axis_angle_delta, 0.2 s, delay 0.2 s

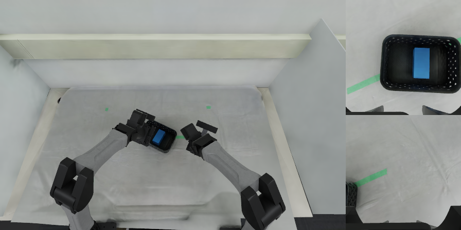R 353 -130 145, 43 -21 -88, -41 -91 2, 46. L 407 149 127, 42 -16 -89, -39 -92 -1, 65. Camera 79 -9 986, 49 0 -87, 3 -100 1

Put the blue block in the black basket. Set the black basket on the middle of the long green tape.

right position: 0.0 0.0 0.0; rotation: 0.93 -0.03 -0.37 0.1; gripper: 4.5
left position: -0.5 1.5 2.2; rotation: -0.50 -0.55 -0.67 3.3; gripper: 6.5
